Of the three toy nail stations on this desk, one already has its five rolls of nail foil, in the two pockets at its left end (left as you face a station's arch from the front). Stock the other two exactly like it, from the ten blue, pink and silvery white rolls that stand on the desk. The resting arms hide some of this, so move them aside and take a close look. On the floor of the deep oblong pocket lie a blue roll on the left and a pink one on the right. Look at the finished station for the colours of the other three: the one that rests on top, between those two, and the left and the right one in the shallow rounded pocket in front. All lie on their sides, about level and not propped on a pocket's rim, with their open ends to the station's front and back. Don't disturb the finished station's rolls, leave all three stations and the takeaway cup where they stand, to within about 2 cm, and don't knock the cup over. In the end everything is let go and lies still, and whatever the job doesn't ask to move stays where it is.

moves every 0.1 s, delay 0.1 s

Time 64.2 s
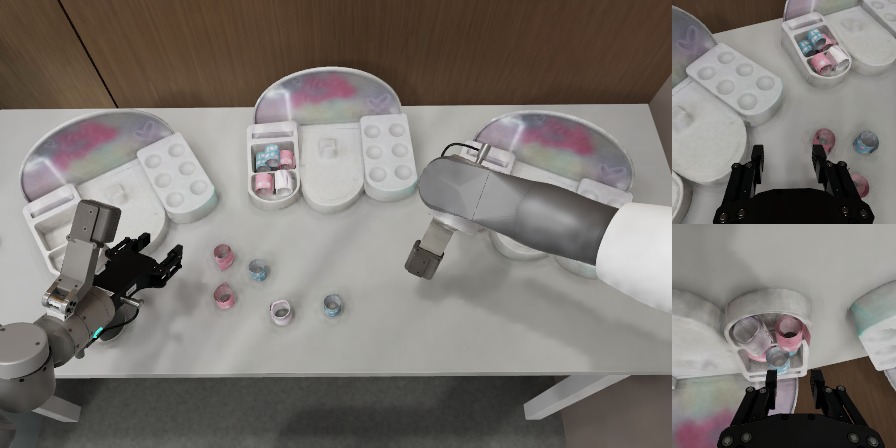C562 R548687366519582554410492544031e587598280 L439685337531553579593501462046e384659212

R508447499499514513515 L531524496500504499500
R516447498498524520509 L512509500
R520447497498532526500 L504502500
R523452498498534528500
R523458497497534528500
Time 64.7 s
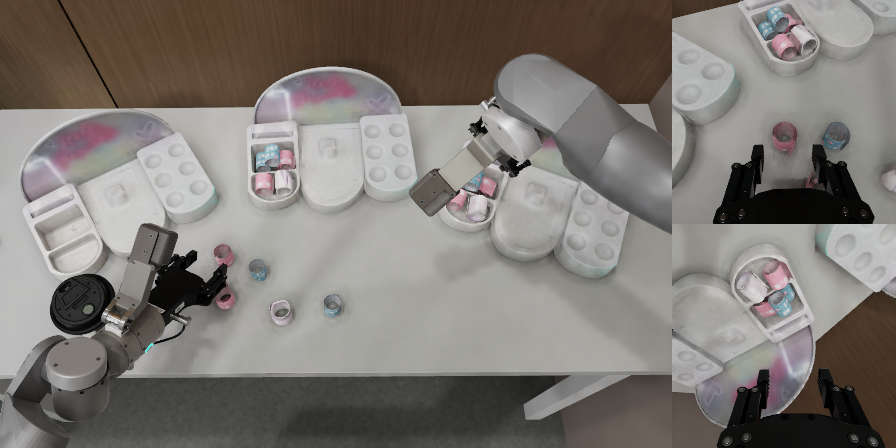C562 R555662363510589543442470575045e595591272 L450694335536553577591500458046e388662213

R524476497497534527500
R523490497498534528500
R524500495496534528500
R524500495496534528500e519512480
R523499495497534527500e519514478
